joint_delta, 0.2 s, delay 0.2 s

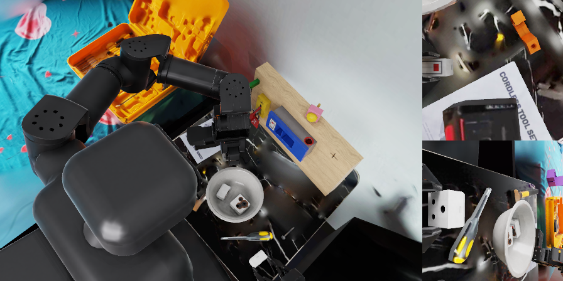R joints -21 -76 81 -101 -32 -28 31, 235 -199 19, 6 86 -50, 100 -7 -1, 43. L joints -69 31 -91 -83 -49 -68 -55, 398 116 34, 0 0 -100, 58 81 0, 21. Camera 33 -205 1086, 30 34 -89, 75 -66 0

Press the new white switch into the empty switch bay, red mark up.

R500500500500500500500457 L488515504488544503479479
